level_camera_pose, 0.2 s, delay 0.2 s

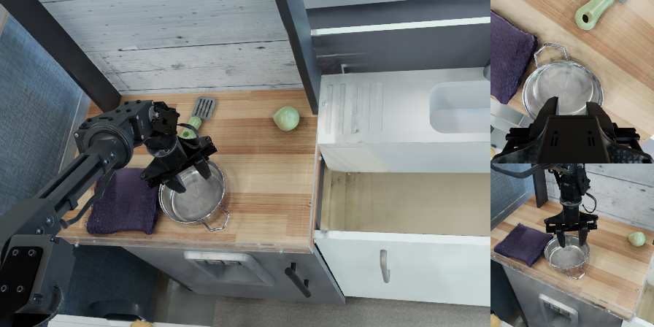R -251 627 301, 0 100 -2, 90 0 44, 30. Camera 686, -24 87 43, 96 27 0
R437657325500600498590500544030

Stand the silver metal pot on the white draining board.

R446663325500600500598500521030
